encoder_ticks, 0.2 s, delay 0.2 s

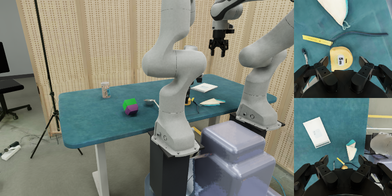R joints 0 -39 0 -154 -1 111 44, 317 -255 285, -6 -1 -100, -100 -2 6, 85. L joints -20 8 -21 -158 13 164 22, 279 -13 29, 0 2 -100, -87 50 1, 85. Camera -679 653 500, 86 -36 -37, -39 -92 0
2048,1600,2047,291,2038,3315,2547,85,1819,2141,1814,256,2196,3913,2296,85

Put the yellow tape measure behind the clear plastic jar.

2048,1600,2047,291,2038,3315,2547,85,1805,2172,1832,264,2221,3945,2268,81
